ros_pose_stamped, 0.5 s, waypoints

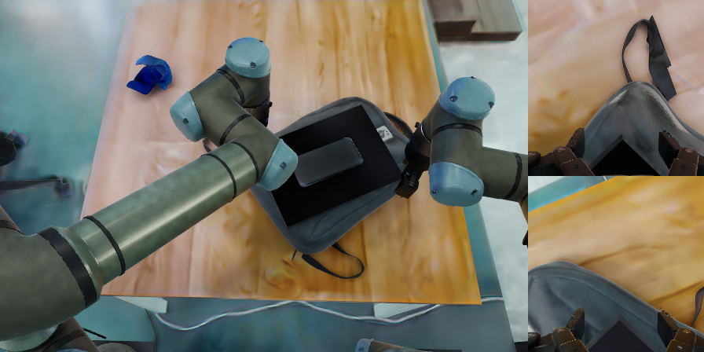R 435 -295 167, 1 1 -100, -93 38 0, 76. L 506 55 161, -1 0 -100, 93 -37 -1, 76. Camera 56 15 989, 42 1 -91, 3 -100 0
right_pose: {position: {x: 0.4354, y: -0.2951, z: 0.1669}, orientation: {x: -0.558, y: 0.830, z: 0.001, w: 0.005}}
right_gripper: {position: 0.0762}
left_pose: {position: {x: 0.5056, y: 0.0547, z: 0.1615}, orientation: {x: -0.827, y: -0.562, z: 0.003, w: 0.004}}
left_gripper: {position: 0.0760}

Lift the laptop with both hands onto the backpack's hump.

right_pose: {position: {x: 0.4346, y: -0.2987, z: 0.1841}, orientation: {x: -0.558, y: 0.830, z: 0.001, w: 0.006}}
right_gripper: {position: 0.0775}
left_pose: {position: {x: 0.5071, y: 0.0585, z: 0.1768}, orientation: {x: -0.824, y: -0.566, z: 0.000, w: 0.002}}
left_gripper: {position: 0.0817}
